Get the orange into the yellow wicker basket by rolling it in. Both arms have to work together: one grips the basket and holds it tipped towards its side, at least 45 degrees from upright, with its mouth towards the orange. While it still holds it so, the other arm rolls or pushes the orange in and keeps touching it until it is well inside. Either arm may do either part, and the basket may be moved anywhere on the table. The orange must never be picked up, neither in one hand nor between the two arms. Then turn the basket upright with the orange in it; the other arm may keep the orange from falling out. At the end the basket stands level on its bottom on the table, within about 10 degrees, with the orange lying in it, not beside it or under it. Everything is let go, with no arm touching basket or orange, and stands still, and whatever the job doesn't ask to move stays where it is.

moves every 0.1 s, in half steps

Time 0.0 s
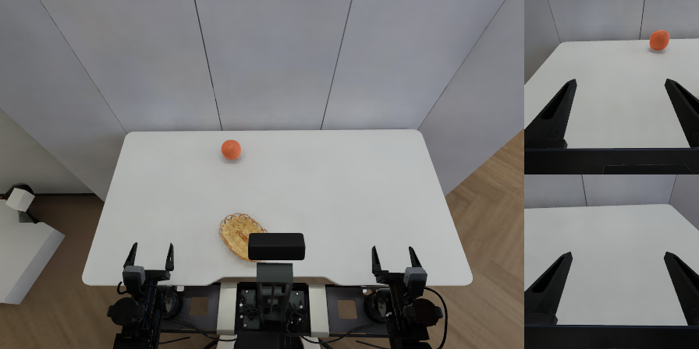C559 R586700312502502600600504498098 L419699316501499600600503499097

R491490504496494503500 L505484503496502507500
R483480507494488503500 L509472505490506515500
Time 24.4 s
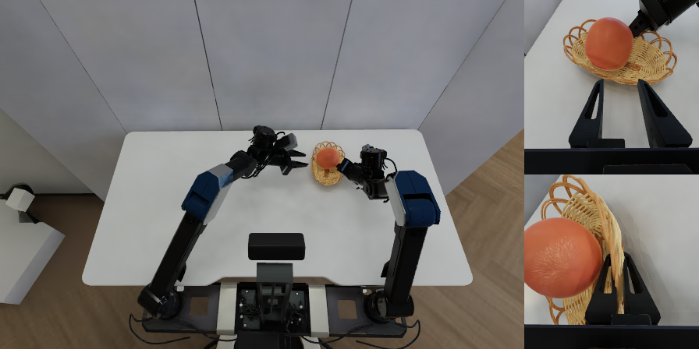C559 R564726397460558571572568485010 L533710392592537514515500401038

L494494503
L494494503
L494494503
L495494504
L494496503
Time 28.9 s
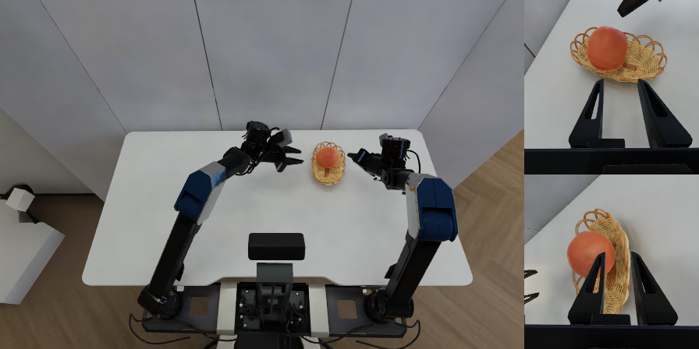C559 R573710396460557571572568487028 L529704391592537514515500401038

L494496503
L494498503
L495496502
L495496502
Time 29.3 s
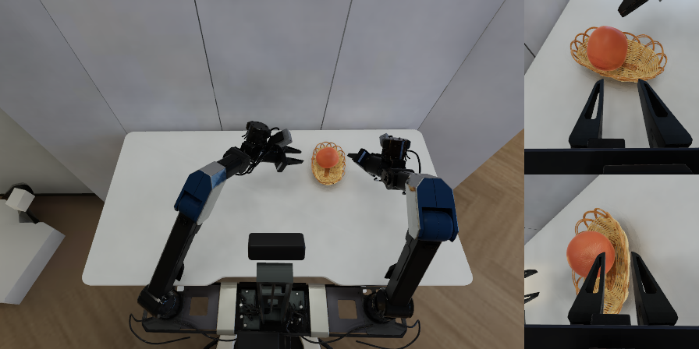C559 R573710396459558571572568486028 L529704391592537514515500401038

L495496502
L495496502
L494496503
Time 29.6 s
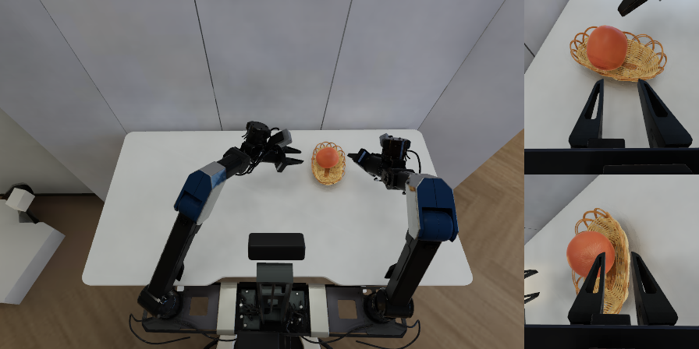C559 R573710396459558571572568486028 L529704391592537514515500401038

L495494504
L495494504
L495496504
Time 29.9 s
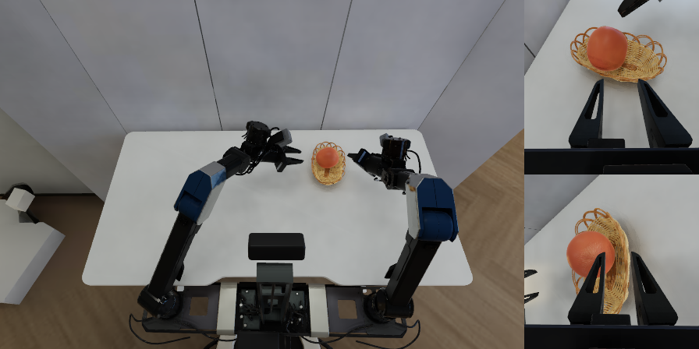C559 R573710396459558571572568486028 L529704391592537514515500401038

L495498502
L495498502
L495496502
L494496503
L495496504
L495496504
L496496503
L495496502
L495496502
L495498504
L496496503
L495496502
L495496502
L495496504
L495496504
L495496504
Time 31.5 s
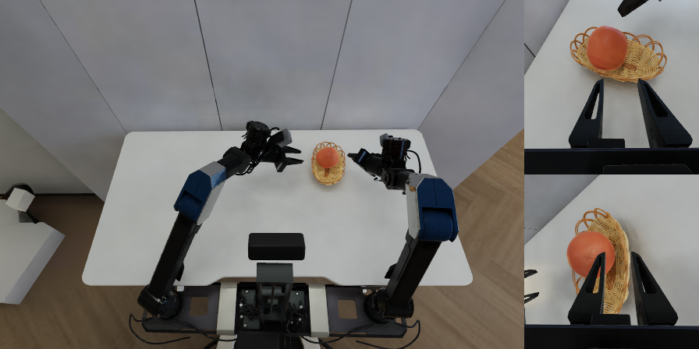C559 R573710396459558571572568486028 L529704391592537514515500401038

L495496502
L495496502
L495498502
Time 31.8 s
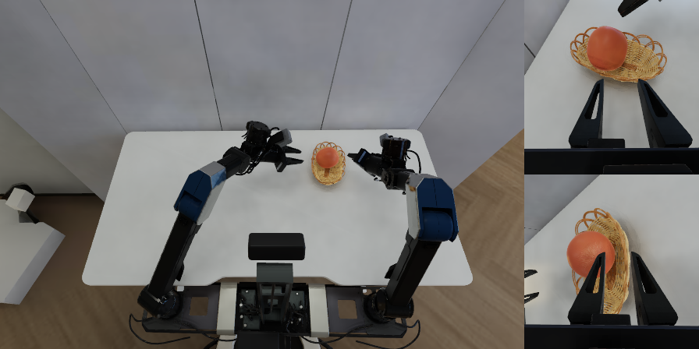C559 R573710396459558571572568486028 L529704391592537514515500401038

L495498502
L495496504
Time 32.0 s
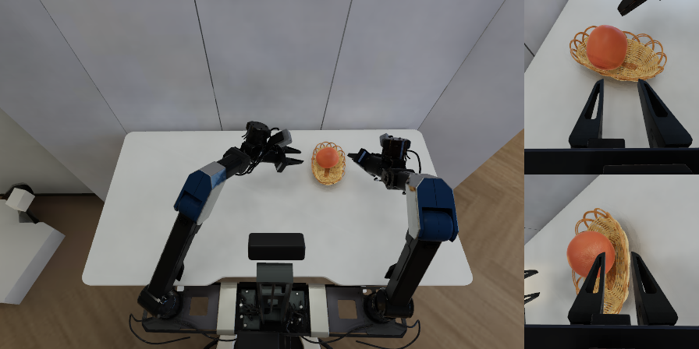C559 R573710396459558571572568486028 L529704391592537514515500401038

L495494504
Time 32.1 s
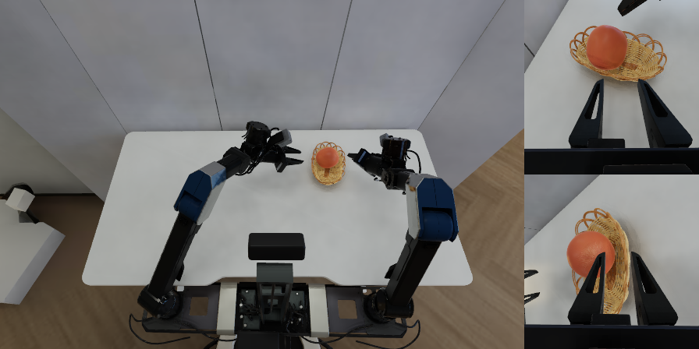C559 R573710396459558571572568486028 L529704391592537514515500401038

done
